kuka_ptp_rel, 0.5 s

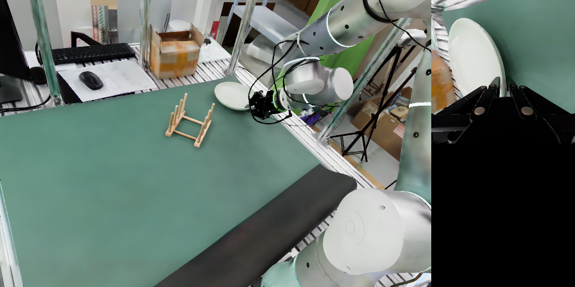R joints -31 -41 2 97 76 70 -11, 633 -365 36, 66 2 -75, -75 -3 -66, 7. Camera 32 416 718, 49 -53 -69, -55 -81 23

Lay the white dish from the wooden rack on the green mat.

PTP_REL {A1 -0.30, A2 -0.62, A3 0.27, A4 -0.35, A5 0.52, A6 0.14, A7 -0.83}
GRIP(0.0)
